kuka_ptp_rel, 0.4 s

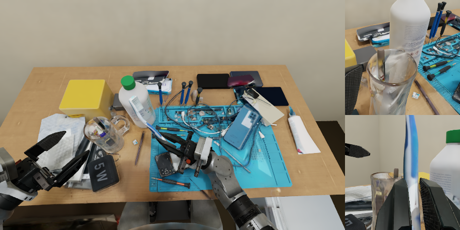R joints -2 -14 26 8 26 -35 48, 211 19 163, 40 86 33, 91 -42 -1, 9. L joints 17 16 52 -36 -26 35 -74, 194 212 190, 80 -58 -18, -57 -82 11, 82. Camera 100 1 501, 46 -3 -89, -3 -100 2

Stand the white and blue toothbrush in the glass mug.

R: GRIP(0.0)
L: PTP_REL {A1 1.99, A2 -1.78, A3 -20.23, A4 0.98, A5 -6.79, A6 -8.08, A7 8.83}
